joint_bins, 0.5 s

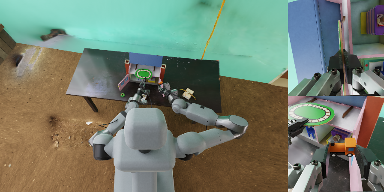R joints 6 20 -61 126 84 -5 36, 547 -135 185, 85 32 -42, 36 -93 0, 38. L joints 46 -70 13 -100 69 23 8, 621 -13 158, 95 -31 0, 0 1 -100, 3. Camera -142 7 1274, 47 -1 -88, 0 -100 1

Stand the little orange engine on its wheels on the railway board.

128 128 128 128 128 128 128 70 122 124 127 139 126 124 125 0
